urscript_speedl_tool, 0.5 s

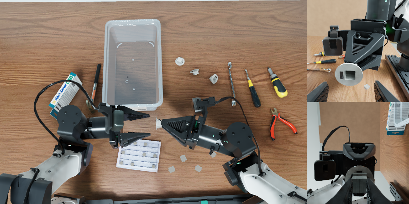R 10 719 198, -95 1 32, 1 100 -2, 16. L -43 717 196, 100 0 5, 5 -4 -100, 48. Camera 926, -3 94 34, 100 3 0

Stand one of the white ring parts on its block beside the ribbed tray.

speedl(in_tool([0.008, 0.017, 0.003, -0.04, 0.04, 0.04]), a=5) # right
rq_move(227) # right
speedl(in_tool([0.001, 0.001, 0.000, 0.00, 0.00, 0.07]), a=5) # left
rq_move(135) # left
